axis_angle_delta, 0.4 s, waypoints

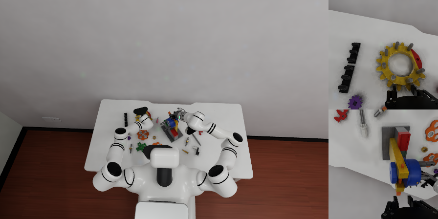R 466 -35 239, 52 37 -77, -56 83 2, 27. L 492 174 24, 38 12 -92, 30 -95 0, 40. Camera -157 -18 1373, 50 3 -87, 4 -100 -2

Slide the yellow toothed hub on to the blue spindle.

right position: 0.0 0.0 0.0; rotation: 0.40 0.91 0.06 0.1; gripper: 2.7
left position: 0.3 0.0 -0.6; rotation: -0.90 -0.17 0.41 0.2; gripper: 3.5
